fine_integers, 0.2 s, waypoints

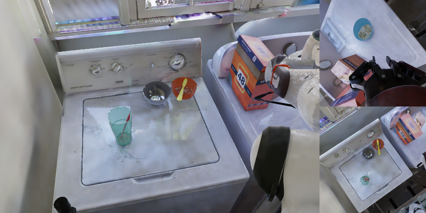R 571 -426 140, 16 -29 -94, -73 61 -32, 46. Camera 24 214 804, 67 -12 -73, -18 -98 0
57105,-42598,14031,-12785,27918,-5307,4584

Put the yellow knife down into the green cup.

56264,-38071,14750,-15199,26603,-5735,4638
